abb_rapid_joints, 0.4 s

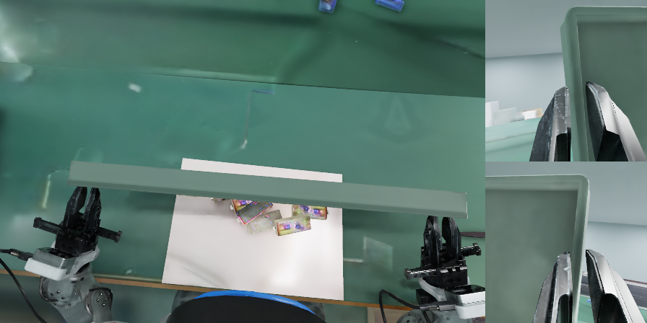R joints 20 -13 -21 -9 46 -43 52, 203 -242 155, 76 29 58, 26 -95 15, 10. L joints 23 13 27 -16 -45 -39 -51, 191 244 152, 77 -25 58, -20 -97 -14, 10. Camera 100 17 637, 30 3 -95, 11 -99 0
T_ROB_R: MoveAbsJ [19.6,-13.0,-20.5,-9.5,46.4,-43.0,51.7], vmax, fine, tool0;
T_ROB_R: g_MoveTo 10.4;
T_ROB_L: MoveAbsJ [23.0,13.1,27.1,-16.2,-44.6,-39.0,-50.6], vmax, fine, tool0;
T_ROB_L: g_MoveTo 10.4;

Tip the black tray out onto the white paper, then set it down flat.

T_ROB_R: MoveAbsJ [18.2,-9.1,-21.3,-6.7,59.5,-54.7,67.0], vmax, fine, tool0;
T_ROB_R: g_MoveTo 0.0;
T_ROB_L: MoveAbsJ [20.1,8.0,29.2,-13.0,-56.0,-49.9,-66.3], vmax, fine, tool0;
T_ROB_L: g_MoveTo 0.0;
